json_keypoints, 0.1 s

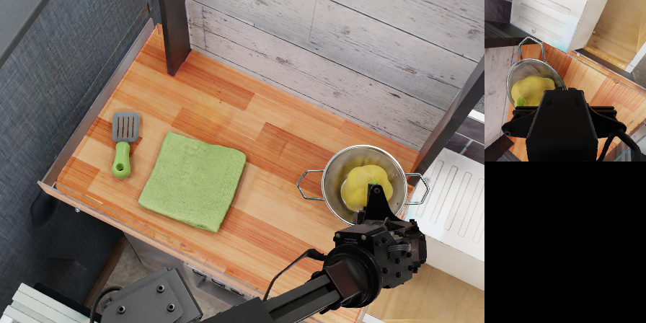R 297 -120 60, 39 17 -91, -83 -37 -42, 7. Camera 64 -88 766, 32 16 -93, 46 -89 0
{"arm": {"points": [250.0, -140.4, 168.8, 307.6, -115.0, 65.8, 285.6, -124.7, 54.5]}}

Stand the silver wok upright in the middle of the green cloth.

{"arm": {"points": [242.8, -104.2, 167.2, 291.5, -69.7, 62.6, 276.7, -80.3, 54.1]}}
